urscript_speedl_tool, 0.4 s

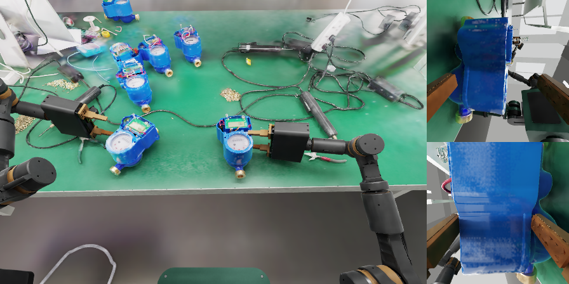R 119 509 362, -96 17 22, 16 99 -4, 59. L -332 486 398, 97 19 -13, 19 -98 -5, 72. Base. Head 0 55. Camera 587, 0 82 57, 100 0 0

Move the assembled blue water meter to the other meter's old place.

speedl(in_tool([0.000, 0.000, 0.000, 0.00, 0.00, 0.00]), a=5) # right
rq_move(193) # right
speedl(in_tool([-0.024, -0.028, 0.018, 0.04, -0.14, -0.06]), a=5) # left
rq_move(0) # left
set_base([0.000, 0.000, 0.000])
set_head([0.00, 0.00])
